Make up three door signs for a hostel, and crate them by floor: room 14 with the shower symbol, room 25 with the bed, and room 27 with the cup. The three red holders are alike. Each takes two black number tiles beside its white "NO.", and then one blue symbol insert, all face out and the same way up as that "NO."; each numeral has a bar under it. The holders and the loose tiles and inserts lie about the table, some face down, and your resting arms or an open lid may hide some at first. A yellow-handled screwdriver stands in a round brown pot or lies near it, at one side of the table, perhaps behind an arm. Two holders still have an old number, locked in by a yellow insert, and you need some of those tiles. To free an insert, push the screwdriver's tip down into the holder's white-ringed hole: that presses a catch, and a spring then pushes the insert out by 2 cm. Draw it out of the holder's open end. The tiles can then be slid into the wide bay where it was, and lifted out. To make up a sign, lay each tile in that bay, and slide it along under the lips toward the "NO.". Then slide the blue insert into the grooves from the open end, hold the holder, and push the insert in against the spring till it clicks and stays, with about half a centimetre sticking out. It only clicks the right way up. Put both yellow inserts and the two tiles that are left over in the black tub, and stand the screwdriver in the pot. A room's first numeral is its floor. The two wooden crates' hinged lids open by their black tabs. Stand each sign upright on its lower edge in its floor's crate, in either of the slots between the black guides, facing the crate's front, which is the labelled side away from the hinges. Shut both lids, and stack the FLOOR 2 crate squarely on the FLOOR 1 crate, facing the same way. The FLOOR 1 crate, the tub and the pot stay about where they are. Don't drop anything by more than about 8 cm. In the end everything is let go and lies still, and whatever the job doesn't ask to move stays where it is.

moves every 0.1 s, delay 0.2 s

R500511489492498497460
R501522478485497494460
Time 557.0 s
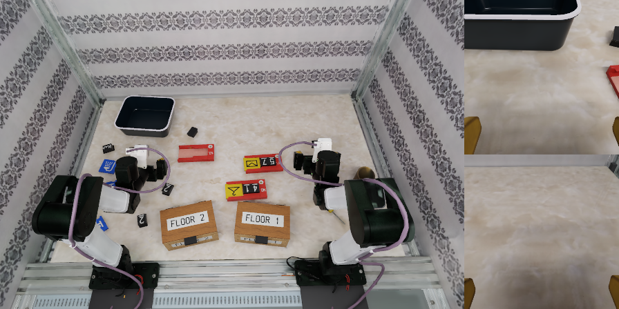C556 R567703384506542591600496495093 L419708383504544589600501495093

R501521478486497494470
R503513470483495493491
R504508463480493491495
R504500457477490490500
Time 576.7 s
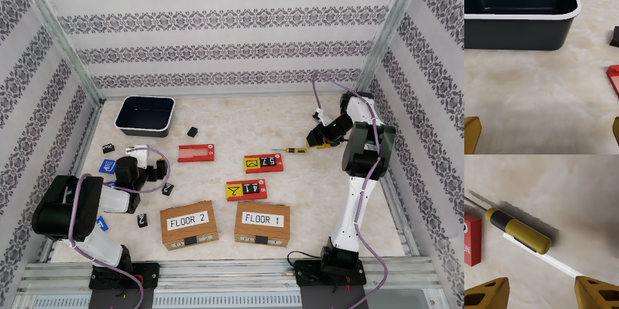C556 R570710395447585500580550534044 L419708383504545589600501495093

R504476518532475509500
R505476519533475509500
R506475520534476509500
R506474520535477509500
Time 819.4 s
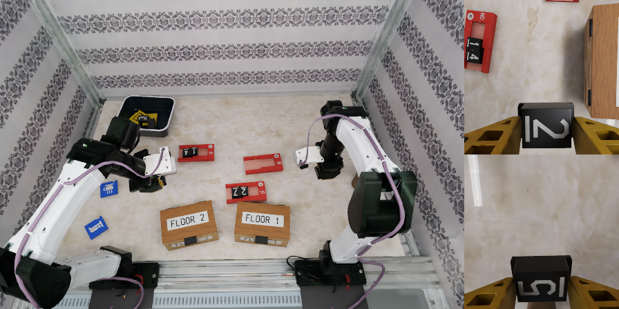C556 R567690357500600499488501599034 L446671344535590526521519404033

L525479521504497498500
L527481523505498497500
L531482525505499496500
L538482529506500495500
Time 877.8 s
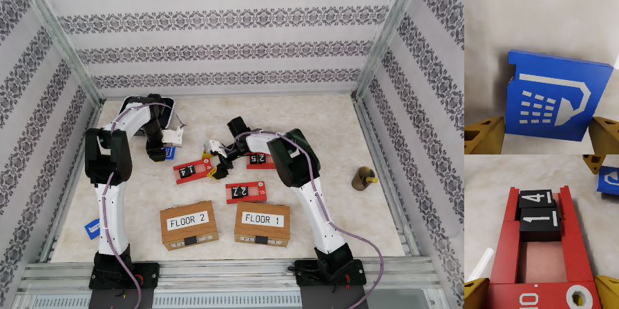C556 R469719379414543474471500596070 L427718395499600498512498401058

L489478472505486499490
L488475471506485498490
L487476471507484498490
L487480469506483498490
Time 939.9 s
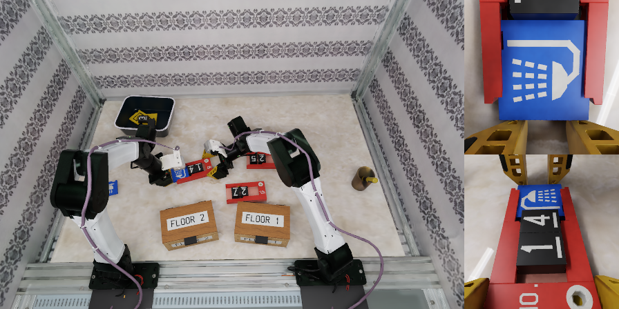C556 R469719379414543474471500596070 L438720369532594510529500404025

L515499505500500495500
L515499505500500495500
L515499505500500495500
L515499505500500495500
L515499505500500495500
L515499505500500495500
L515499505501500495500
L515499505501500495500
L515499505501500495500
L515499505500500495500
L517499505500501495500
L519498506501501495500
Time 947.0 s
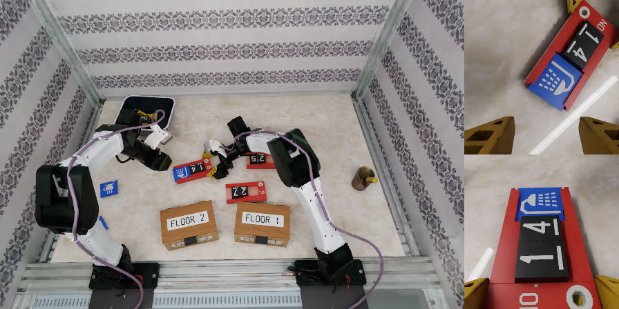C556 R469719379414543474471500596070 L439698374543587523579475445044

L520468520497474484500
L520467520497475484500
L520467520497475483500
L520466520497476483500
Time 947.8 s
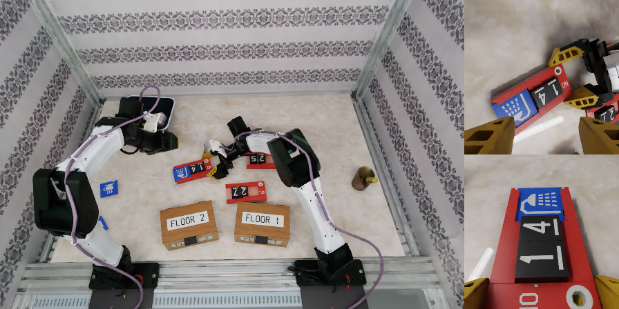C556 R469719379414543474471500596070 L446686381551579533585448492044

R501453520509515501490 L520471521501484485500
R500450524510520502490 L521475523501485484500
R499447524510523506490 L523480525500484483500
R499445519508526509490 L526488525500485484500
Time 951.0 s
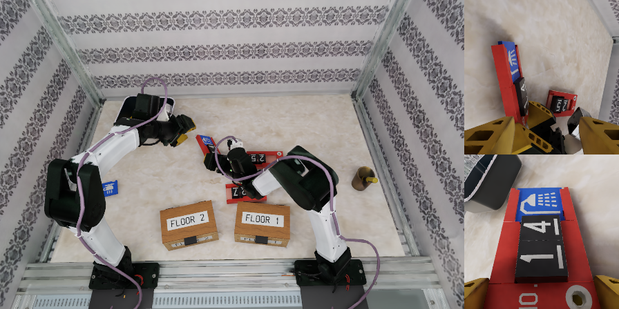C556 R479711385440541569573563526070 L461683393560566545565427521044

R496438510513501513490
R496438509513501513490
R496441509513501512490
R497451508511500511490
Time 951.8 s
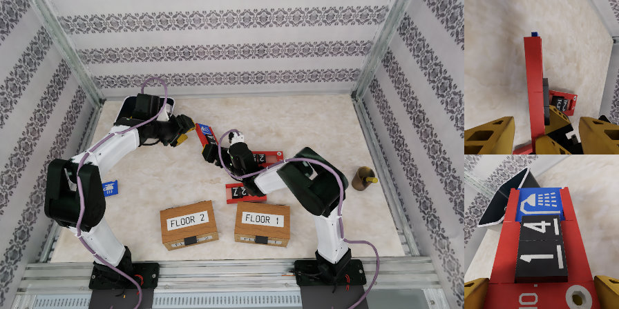C556 R478698387438529573567568530070 L461683393560566545565427521044

R499495502
R499497501
R499498501
hold
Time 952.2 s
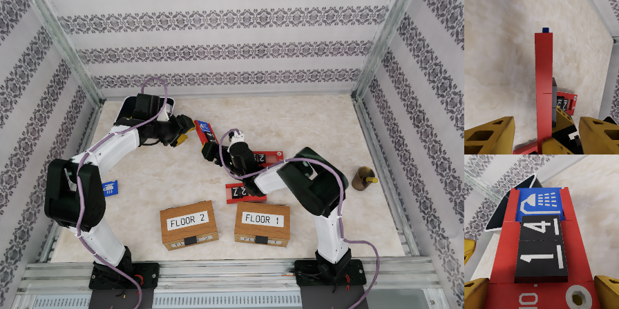C556 R477696388437527573566568532070 L461683393560566545565427521044

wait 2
L505502504501500499500
L510504508502500498500
L514509509
L514509510502500498500
L512507510503500498500
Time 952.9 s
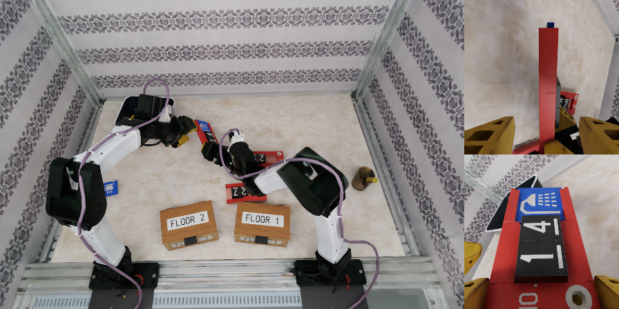C556 R477696388437526573566568532070 L462685393560567544565427522044

L508505509503499499500
L505502509504499499500
L505502508504499499500
R501502500 L504504508503499500500
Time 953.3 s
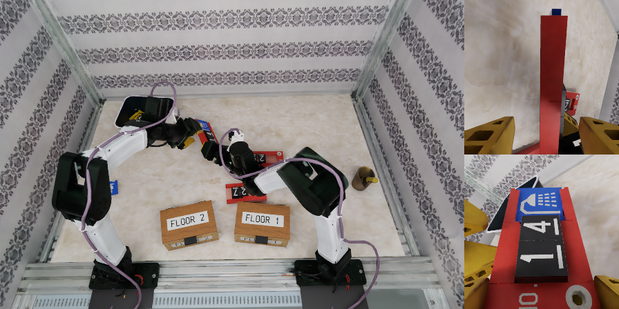C556 R477696388437526573565568532070 L466689394562567542564426523044

R501502500 L504506508
R501502500 L505507507
R500502500 L503504508
R500502500 L502500508504499500500
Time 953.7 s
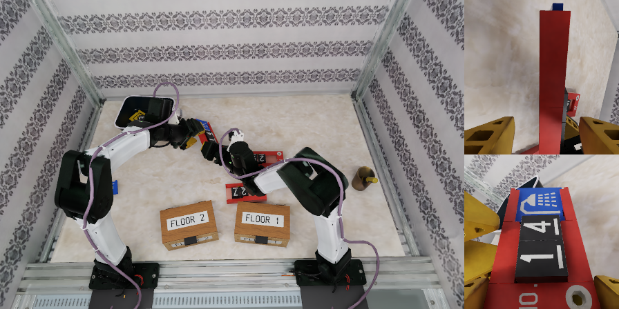C556 R477696388437526573566568532070 L468691394562567541564427523044

R501502500 L500499507504499500500
R501502500 L499498507503499500500
R500502500 L499498507503499500500
R500502500 L499498507503499500500
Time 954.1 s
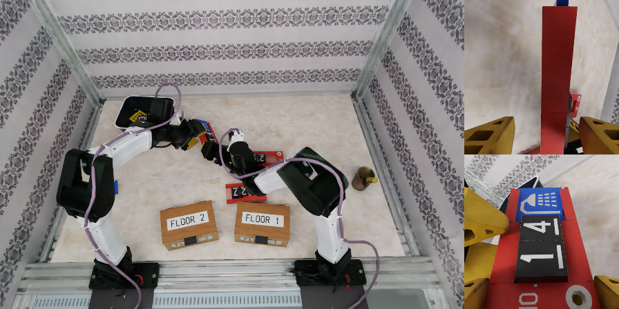C556 R477696388437526573566568532070 L469691394562567541564427523044

R500502500 L499498506503499500500
L499497505503499500500
L499498503
L499499502
hold
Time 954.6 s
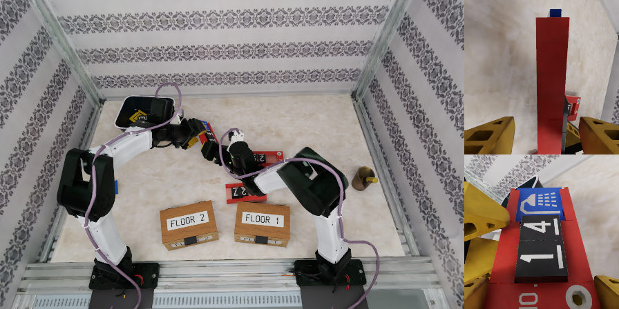C556 R477696388437526573566568532070 L469691396562566543564426521044

hold
hold
L499501499499500500464
L499501499499500500464
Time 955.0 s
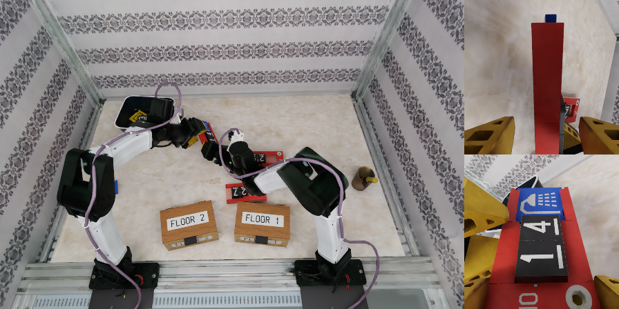C556 R477696388437526573566568532070 L469691396562565544564426521044

L499501499499500500482
L500501499499500500493
L500501499499500500493
L500500499499500500493
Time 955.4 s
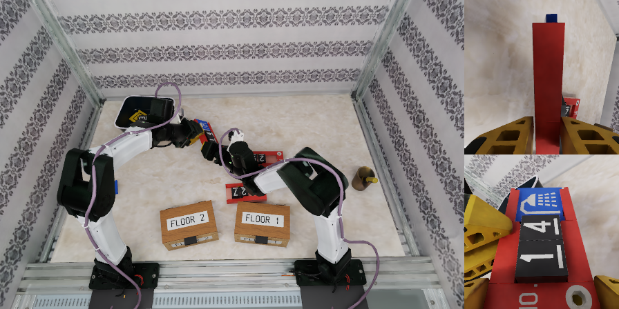C556 R477696388437526573566568532070 L469691396562565544564426521016

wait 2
R500501500500500500522
R500501499500500500522
R501502499500500500515
R502505498 L501496501
R502506498 L501494502
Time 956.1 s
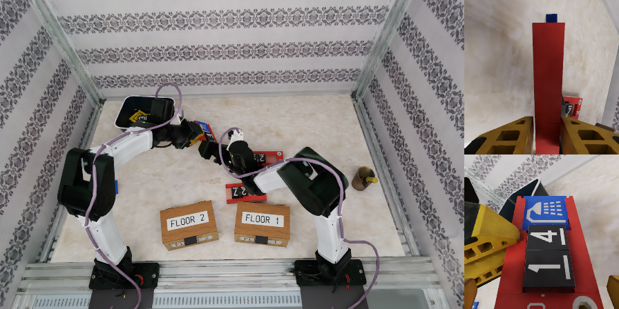C556 R477694388437525574565568533091 L468692395561567542564427523016

R502506498 L501494502503500499490
R509507489497499498500 L494490495501501500490
R516508480496499496500 L487486488500502500490
R525511469493498492500 L479481481500504500490
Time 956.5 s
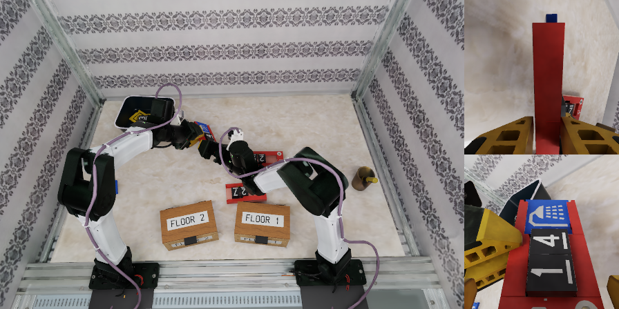C556 R477694388437525574565568533091 L468693395561567542564427523016

R528510464491497489500 L472474476502505499490
R530515461489497486500 L469467473504506498490
R521520470489497487500 L481472478504507498490
R522526468487496483480 L481481477504508498490
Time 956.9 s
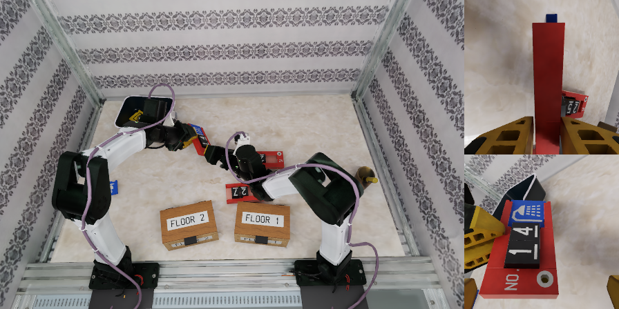C556 R484692380438529573568566532091 L459690392559569542565429526016

R524529465485495480480 L476491475503508498490
R528527458485495478489 L468495472503508498490
R526520457486494478500 L464494472503507498490
R523519456486493476500 L466492472504508497490
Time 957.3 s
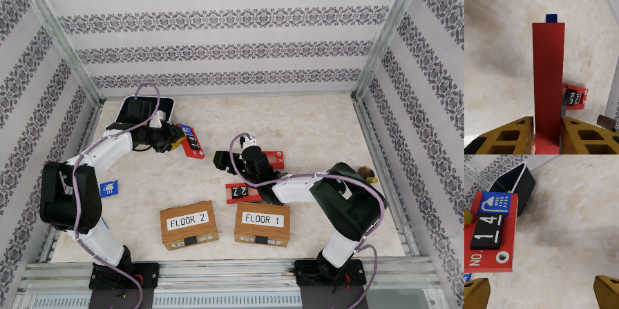C556 R490692374441539570574561529071 L452688388560569542565428524016

R523521456486493474500 L469492470504509497490
R523520457488493473500 L469494469503509497490
R523515460490494473500 L470495468503509497490
R521508463492494474500 L471496468503509496490
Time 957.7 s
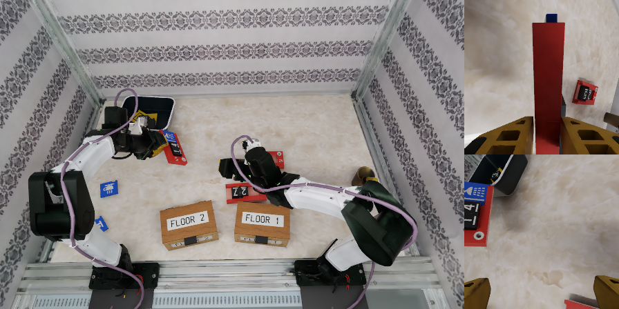C556 R496690363445555563582548530071 L436689382559569542566429524016

R521505464494494474500 L470496470502507496490
R523505464495493474500 L470496472502505496490
R524507466496494474500 L474495475502504496490
R526507463497493473500 L480494479502504495490
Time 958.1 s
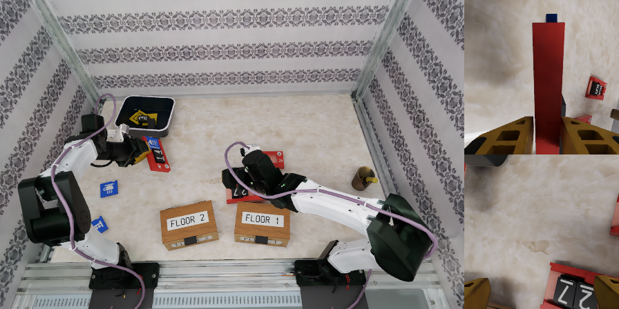C556 R499688353452565559588532536071 L421691376558569543566429524016

R528505460499493471500 L485494482501503495490
R530504457501492470500 L495493486501504494490
R532503457503492469500 L503492489501504494490
R534504459504492468500 L510492492501505493490
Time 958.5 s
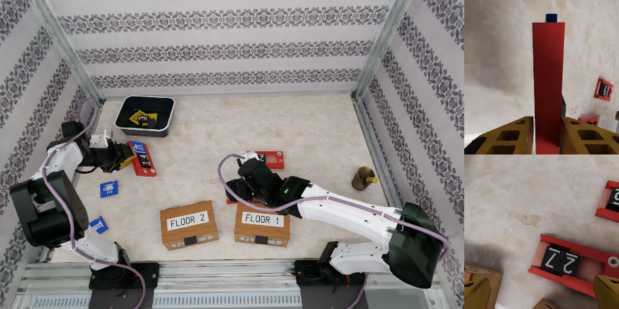C556 R503686343460573556588513545071 L412692373556570545567430526016

R536505461506492468500 L511491494501505493490
R537505463507492468500 L510492494501504493490
R538504465509493469500 L510492494501504494490
R538502466510493470500 L508492495501503494490
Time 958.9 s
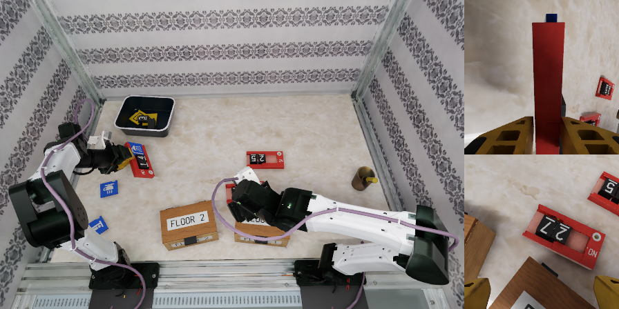C556 R507685329470576557582490556071 L412692372557569544567430525016

R539500468512493471500 L506493497501502496490
R540499470513493472500 L503494499501501497490
R540498472515494473500 L501496500
R539498474516494474500 L500497501
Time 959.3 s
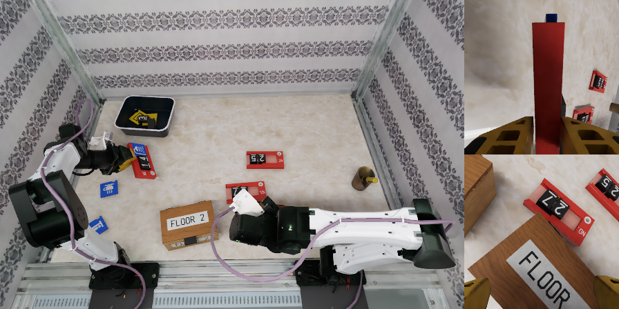C556 R510685318476576560570470565071 L414691371561567543564427523016

R537499476518493474500 L499497502
R537499479519493474500 L499498502
R536497480521492475500 L499498501
R530497480522490477500 L499498501
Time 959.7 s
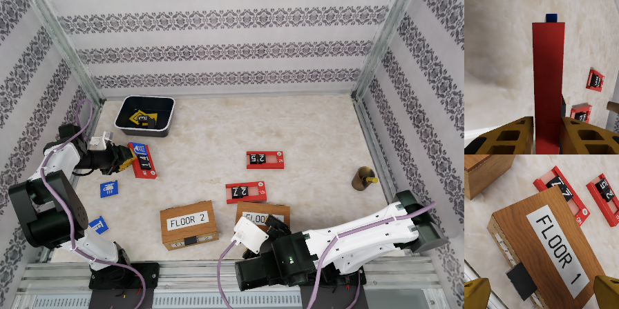C556 R515686305479573565553453570071 L414690371562566543563426523016

R524497480523487479500 L499498501
R515504492524485481500 L499498501
R507510504524485483500
R507507514521490486500
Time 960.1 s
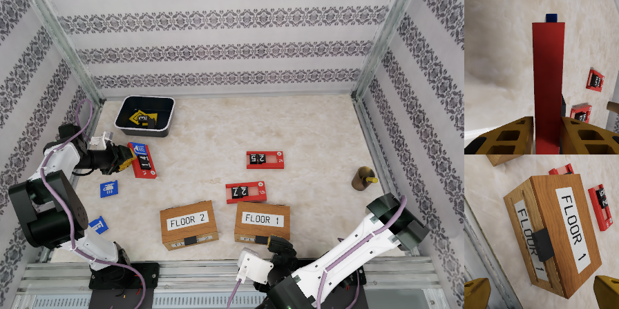C556 R518689292476566571529435570071 L414690371562566543563426522016

R508508523521489485500
R507506526521488485500
R508506529521488484500
R507502525518491486500
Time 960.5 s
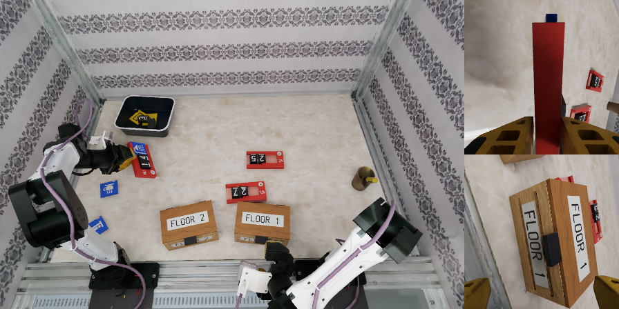C556 R517693293474560575520427565071 L414690371562566543563426522016

R508499522514494489500
R509498521512497491500
R512498522511499491500
R513498521510500492500
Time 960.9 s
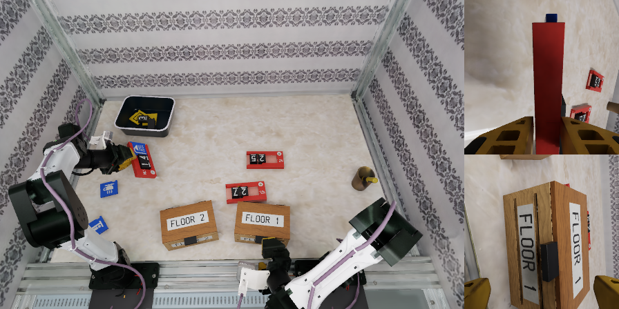C556 R517696298471555578510420560071 L414690371562566543563426522016

R514498520509500492500
R515498520509501492500
R514498519509501492500
R514497516509500492500
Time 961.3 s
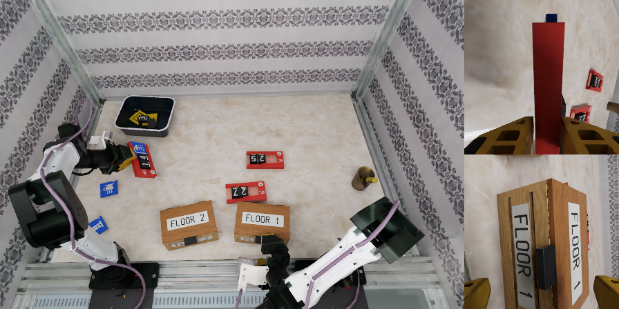C556 R517697300472555579510420559071 L414689371562566543563426522016

R514496514509500492500
R514495512508499492500
R514495512508500492500
R515495513508500492500
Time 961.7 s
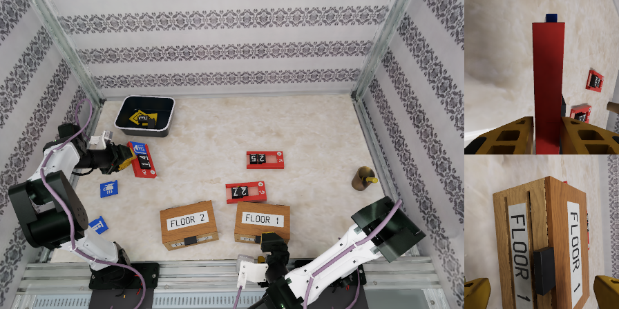C556 R517698302473554579510420559071 L414689371562566543563426522016

R515496513509500492500
R514496511508500492500
R512495509507500492500
R510495507505500493500
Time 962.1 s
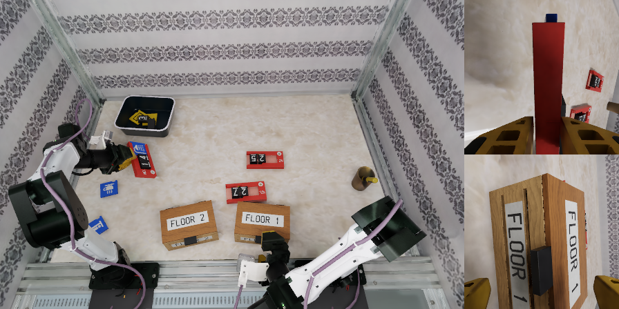C556 R518698303473553581509418557071 L414689371562566543563426522016

R509497506504500494500
R507498504503501495500
R505499502502500497500
R503500501
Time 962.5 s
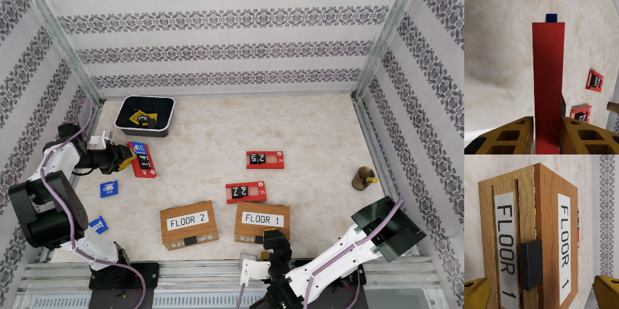C556 R520696305475550583505415553071 L414689371562566543563426522016

hold
hold
hold
hold
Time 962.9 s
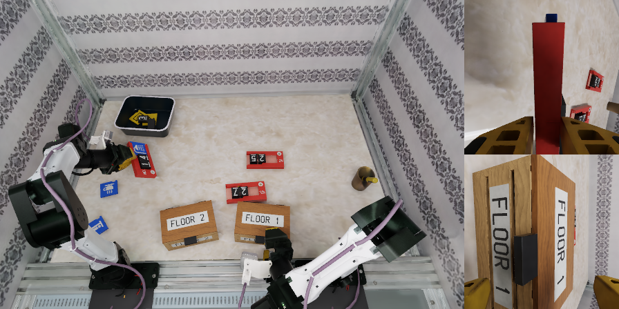C556 R520696305476550583504415552071 L414689371562566543563426522016

hold
R493504501499499501500
R488506503499497502500
R486507503499497502500
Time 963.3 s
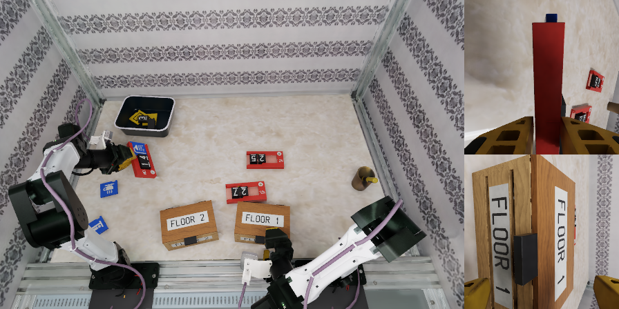C556 R521696305477550584504415552071 L414690371562566543564426522016

R486506504498497503500
R487505504498497504500
R488504505498498505500
R489503502498498505500
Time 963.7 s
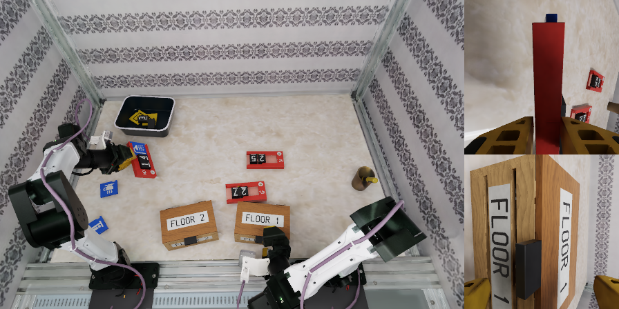C556 R520699308477550584502414552071 L414690371562566543564426522016

R489502501498499505500
R490502502498499505500
R492503505498500505500
R492502504498500505500
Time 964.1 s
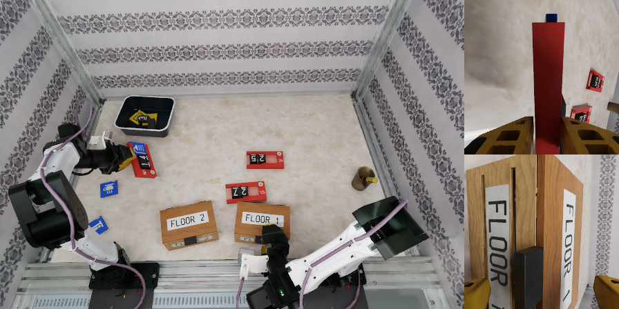C556 R519700309477550584502414552071 L414690371562566543564426522016

R491500501498499505500
R490499498498498505500
R491498498498498505500
R491498498499499505500
